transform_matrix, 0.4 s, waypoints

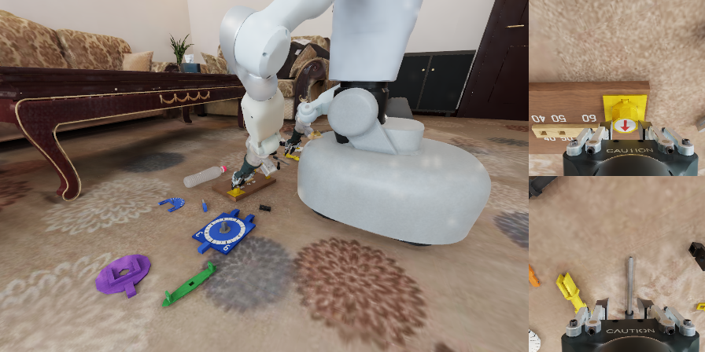R 404 -309 62, 44 -23 -87, 45 89 -1, 39. L 415 184 49, 58 -12 -81, 20 98 0, 34. Camera -126 840 474, 47 -78 -41, -86 -52 0
right matrix: -0.775 0.453 0.442 0.404 0.390 0.892 -0.231 -0.309 -0.498 -0.007 -0.867 0.062; gripper: 0.039
left matrix: -0.790 0.195 0.581 0.415 0.157 0.981 -0.117 0.184 -0.592 -0.001 -0.806 0.049; gripper: 0.034

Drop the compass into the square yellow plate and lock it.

right matrix: -0.775 0.453 0.441 0.404 0.390 0.891 -0.231 -0.309 -0.498 -0.007 -0.867 0.062; gripper: 0.038
left matrix: -0.788 0.194 0.585 0.416 0.155 0.981 -0.117 0.184 -0.596 -0.002 -0.803 0.044; gripper: 0.000
